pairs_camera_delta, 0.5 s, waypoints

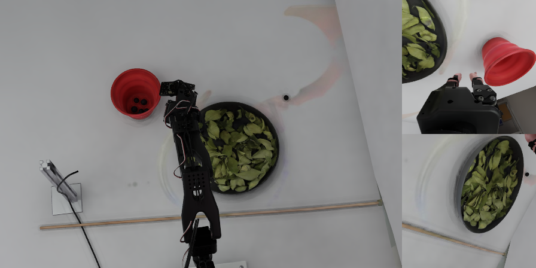R -61 -55 1349, -13 -16 98, -95 -25 -17, 14. Camera 1358, 0 -34 -94

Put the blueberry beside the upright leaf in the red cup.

position x=+53 y=+32 z=+44 rotation rx=-9.7 ry=+5.1 rz=+17.9 grip=-1
